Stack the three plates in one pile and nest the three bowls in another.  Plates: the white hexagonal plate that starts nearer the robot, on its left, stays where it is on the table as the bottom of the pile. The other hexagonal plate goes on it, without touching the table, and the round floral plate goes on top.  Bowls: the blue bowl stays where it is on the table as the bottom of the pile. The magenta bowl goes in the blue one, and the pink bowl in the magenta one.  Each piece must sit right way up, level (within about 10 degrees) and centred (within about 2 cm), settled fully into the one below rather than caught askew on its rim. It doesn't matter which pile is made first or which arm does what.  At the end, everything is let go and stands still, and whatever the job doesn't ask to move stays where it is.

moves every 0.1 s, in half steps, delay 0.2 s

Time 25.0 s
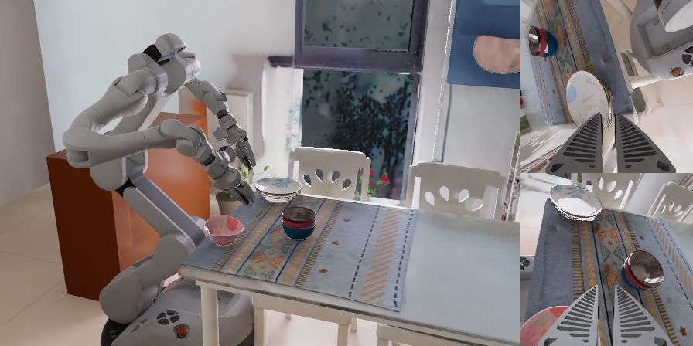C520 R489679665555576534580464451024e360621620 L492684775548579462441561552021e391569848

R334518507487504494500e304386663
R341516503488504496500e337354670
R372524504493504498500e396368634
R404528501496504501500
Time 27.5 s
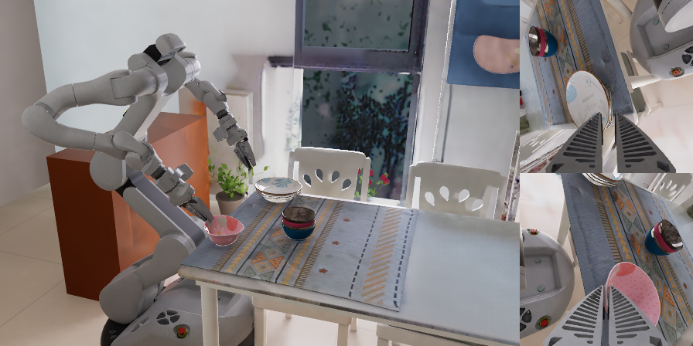C520 R456697665565575510567449446005e319605658 L492684775548579462441561552021e391569848

hold
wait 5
R509490501
R522478503
R546452504500498500498
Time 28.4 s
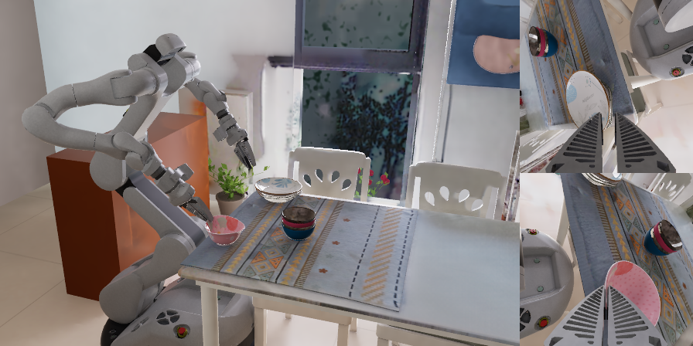C520 R456697665565575510567449446003e320606657 L492684775548579462441561552021e391569848

R562434507499494498498
R579418505501492496498
R586410503499490496498
R596406501498488494498
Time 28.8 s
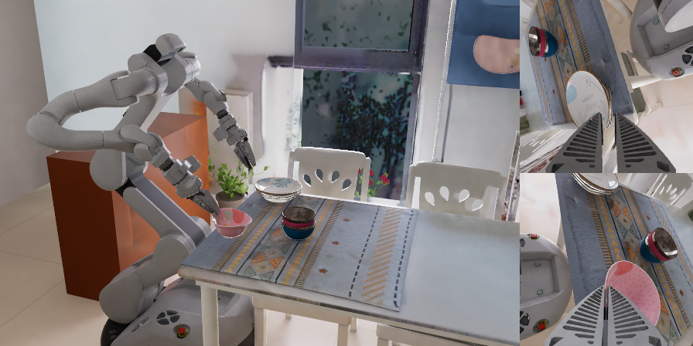C520 R463689667563576513570451447003e326615651 L492684775548579462441561552021e391569848

R601406503497486492498
R610418503495486493498
R615426501495486493498
R627436492495488491498
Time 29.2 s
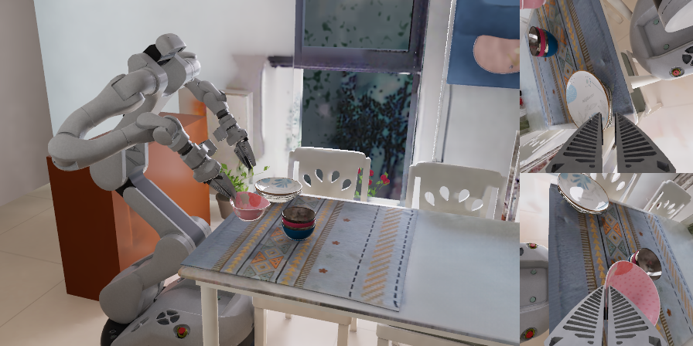C520 R479675671561577520575453453003e350630634 L492684775548579462441561552021e391569848

R633442490495490491498
R626458490495490491498
R624468491497492491498
R598490500499494492498
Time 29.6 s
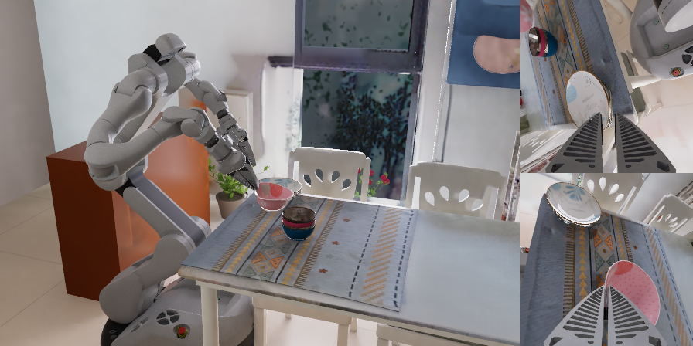C520 R500669673559577526579453461003e381634619 L492684775548579462441561552021e391569848

R579500501500496494498
R551508500e531498497
R536504500e518496496
R518500498
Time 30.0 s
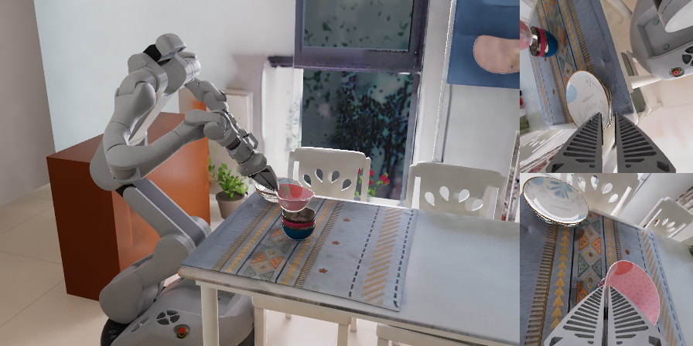C520 R516671674559576528580451464003e396635618 L492684775548579462441561552021e391569848

R510494498
R506492500
R506492500
R506492500
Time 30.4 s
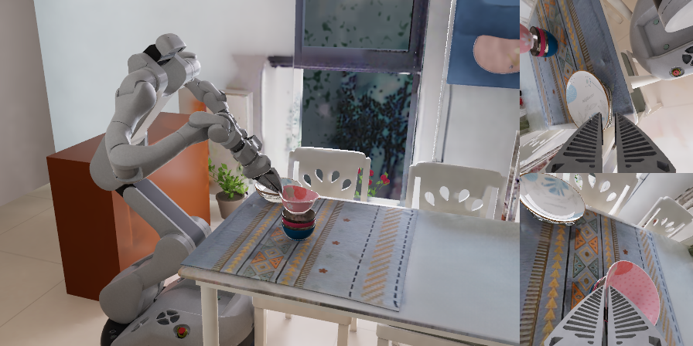C520 R519672673559575528579451464003e398634618 L492684775548579462441561552021e391569848

R504492501
R504494501
R502496499
hold
hold
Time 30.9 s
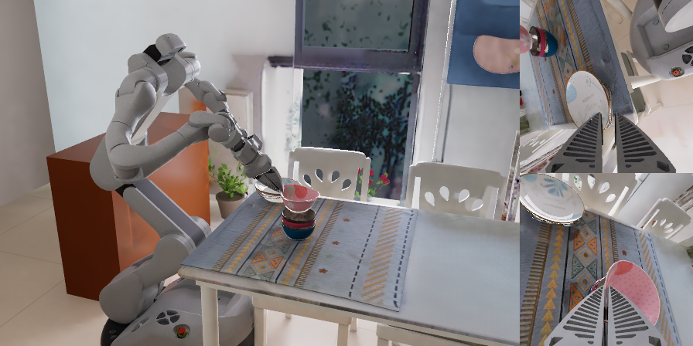C520 R519671673560575528579450464003e398634618 L492684775548579462441561552021e391569848

hold
hold
R499518496502500499498
R502536493506500500498
R495556498510500503498
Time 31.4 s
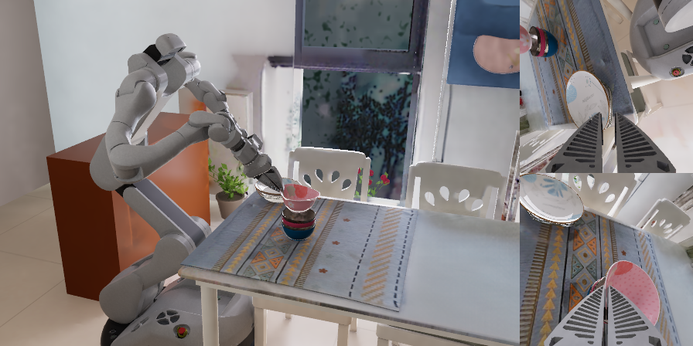C520 R520671673561574528578449464003e397635618 L492684775548579462441561552021e391569848

R494560500508500504498
R492548503
R497534503
R498520505503498501522
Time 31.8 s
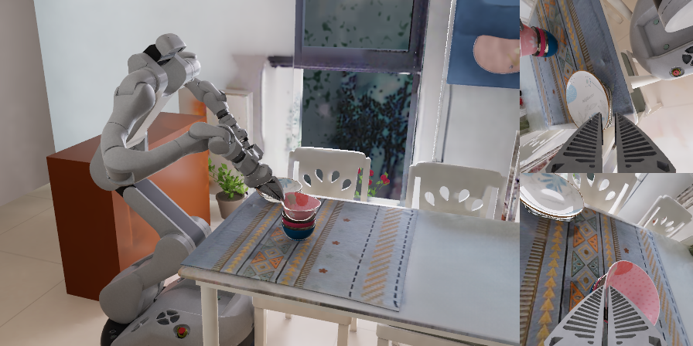C520 R520679672561573531578451462003e392637620 L492684775548579462441561552021e391569848

R497512503502498499522
R496506501500500500516
R494506502
R496504501
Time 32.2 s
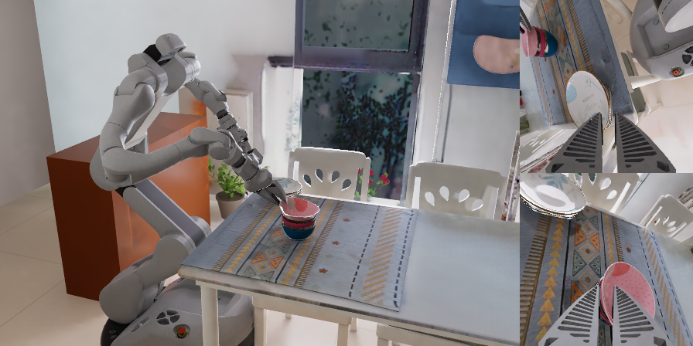C520 R520682672561573532578451462022e390638621 L492684775548579462441561552021e391569848

hold
hold
R487490498
R476478498
R467474502
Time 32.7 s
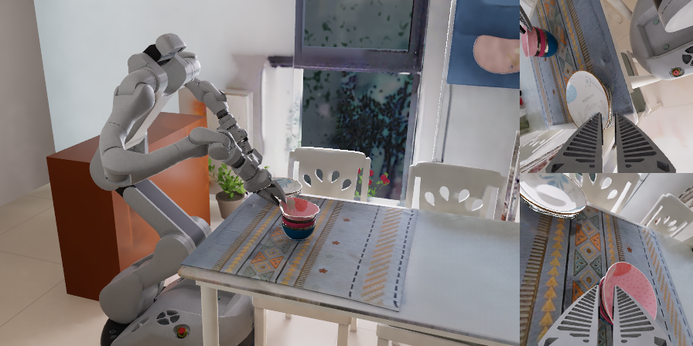C520 R520682672561573532578451462023e390637621 L492684775548579462441561552021e391569848

R463474503
R461462504
R458452502
R465460504
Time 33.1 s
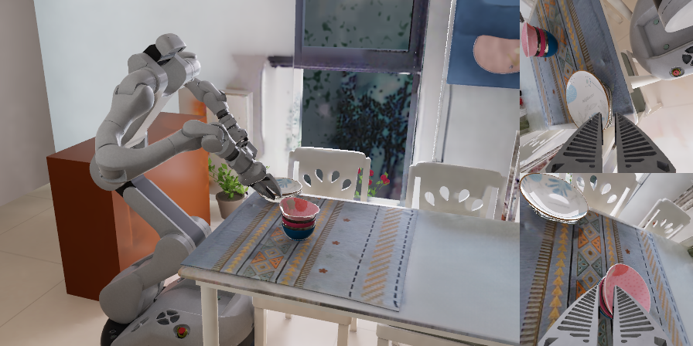C520 R514675672561573531578450462023e387635619 L492684775548579462441561552021e391569848

R474474505
R486488503
R494500502
R496502501
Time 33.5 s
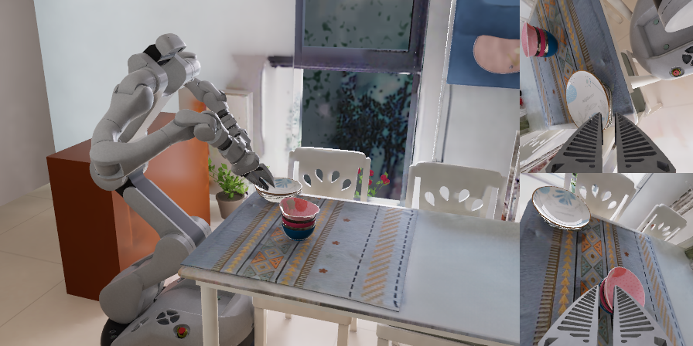C520 R509667672561573531578451462023e385632617 L492684775548579462441561552021e391569848

R496502501
R496502501
R496502501
hold
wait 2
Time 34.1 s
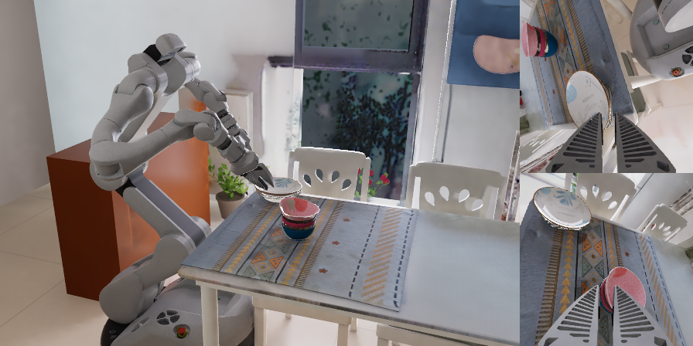C520 R509667672561573531579451462023e385632617 L492684775548579462441561552021e391569848

hold
hold
hold
hold
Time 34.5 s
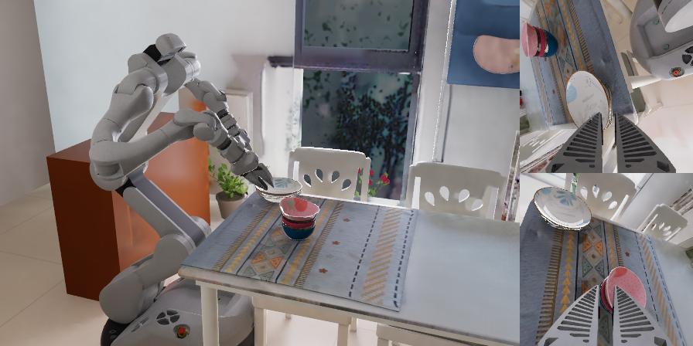C520 R509667672560573532579451462023e385632617 L492684775548579462441561552021e391569848

hold
hold
hold
hold
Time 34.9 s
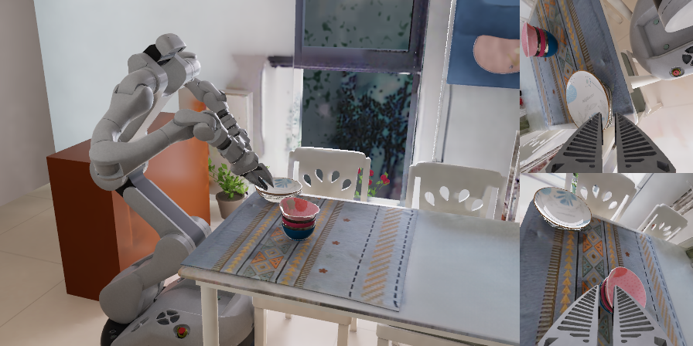C520 R509667672560573532579451462023e385632617 L492684775548579462441561552021e391569848

hold
hold
hold
hold
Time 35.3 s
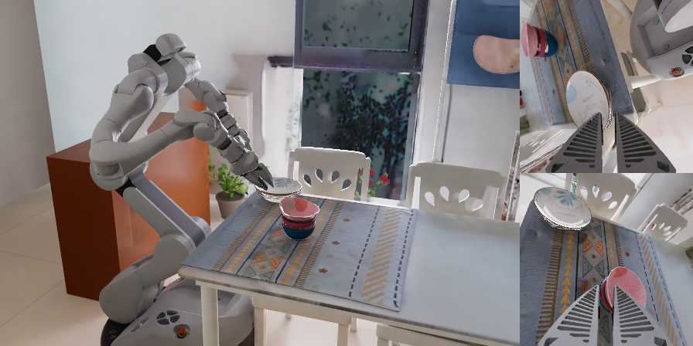C520 R509667672560573532579451462023e385632617 L492684775548579462441561552021e391569848

done
